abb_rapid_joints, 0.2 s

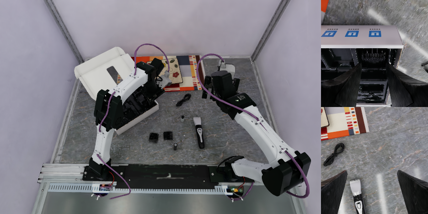R joints 24 68 64 -36 28 19, 323 -232 230, 81 -14 -57, -15 -99 3, 86. L joints -30 126 113 -70 2 23, 372 95 80, 9 -9 -99, -81 -59 -2, 40. Camera -165 -4 944, 49 4 -87, 1 -100 -3
T_ROB_R: MoveAbsJ [24.2,67.8,64.3,-36.3,27.9,19.3], vmax, fine, tool0;
T_ROB_R: g_MoveTo 86.2;
T_ROB_L: MoveAbsJ [-30.2,126.0,113.5,-69.9,1.8,22.9], vmax, fine, tool0;
T_ROB_L: g_MoveTo 40.1;

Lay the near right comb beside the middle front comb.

T_ROB_L: MoveAbsJ [-30.1,127.5,113.3,-69.4,1.4,22.8], vmax, fine, tool0;
